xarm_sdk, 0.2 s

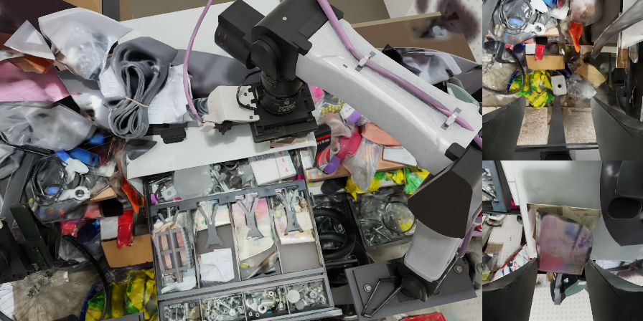R 285 -139 1333, 2 1 -100, 100 2 2, 49. L 174 310 1345, 74 -5 -67, -2 -100 5, 68. Camera 1 -9 1916, 37 -4 -93, -19 -98 -4
right.set_servo_cartesian([284.8, -138.9, 1332.7, 178.7, -0.7, 90.9])
right.set_gripper_position(474)
left.set_servo_cartesian([173.6, 310.1, 1345.1, 176.1, -47.5, 1.6])
left.set_gripper_position(667)

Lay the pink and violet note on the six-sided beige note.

right.set_servo_cartesian([283.2, -137.9, 1328.1, 179.4, -1.7, 91.3])
right.set_gripper_position(374)
left.set_servo_cartesian([173.6, 309.9, 1344.9, 176.1, -47.5, 1.5])
left.set_gripper_position(670)
